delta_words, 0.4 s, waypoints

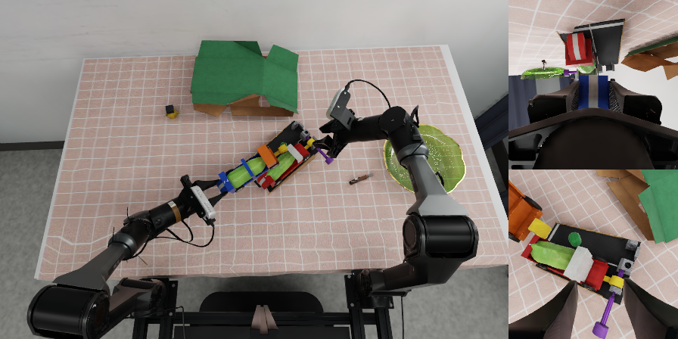R 167 748 395, -58 77 26, 43 3 90, 44. L -111 788 258, 74 41 54, -55 -10 83, 32. Camera 915, -2 93 37, 100 2 0

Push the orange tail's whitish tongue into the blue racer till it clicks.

R left 1 away 7 tipaway 1 cw 1 close 1 L left 15 down 31 away 48 tipnear 4 ccw 5 tipright 2 close 32
